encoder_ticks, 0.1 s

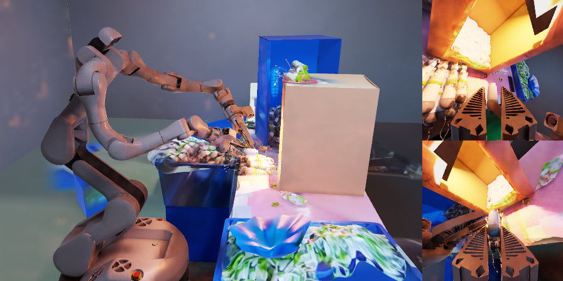R joints -44 3 -16 -105 69 -46 -40, 612 89 139, 68 49 -54, -2 -73 -69, 36. L joints 13 51 38 -80 -115 51 10, 649 117 165, 48 -67 -57, -6 -68 73, 46. Camera 637 -1707 850, -10 93 -34, 99 10 0
1545,2079,1868,850,2829,1529,1593,36,2191,2631,2478,1141,740,2630,2164,46

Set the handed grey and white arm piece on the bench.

1583,2073,1858,855,2817,1480,1511,31,2206,2667,2460,1112,712,2643,2171,48
